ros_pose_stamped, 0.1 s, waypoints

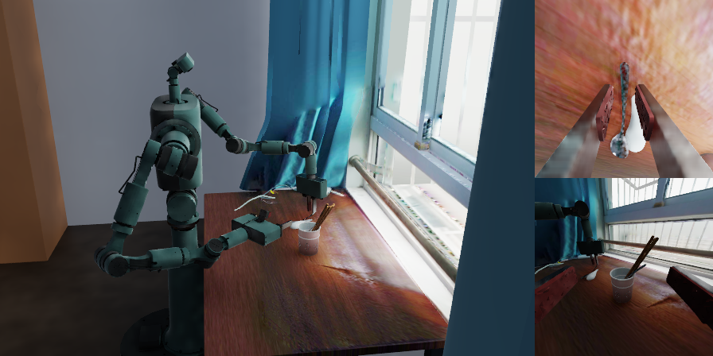R 331 -287 192, 79 61 -1, 61 -79 0, 86. L 548 120 41, 4 -6 -100, 52 -85 7, 19. Camera 83 -1767 889, 13 93 -34, 99 -14 0
right_pose: {position: {x: 0.3309, y: -0.2873, z: 0.1923}, orientation: {x: -0.671, y: -0.231, z: -0.668, w: 0.226}}
right_gripper: {position: 0.0860}
left_pose: {position: {x: 0.5479, y: 0.1205, z: 0.0410}, orientation: {x: 0.962, y: 0.272, z: 0.012, w: 0.035}}
left_gripper: {position: 0.0193}

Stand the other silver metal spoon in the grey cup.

right_pose: {position: {x: 0.3309, y: -0.2874, z: 0.1922}, orientation: {x: -0.670, y: -0.229, z: -0.668, w: 0.227}}
left_pose: {position: {x: 0.5484, y: 0.1199, z: 0.0278}, orientation: {x: 0.962, y: 0.270, z: 0.012, w: 0.035}}
left_gripper: {position: 0.0180}
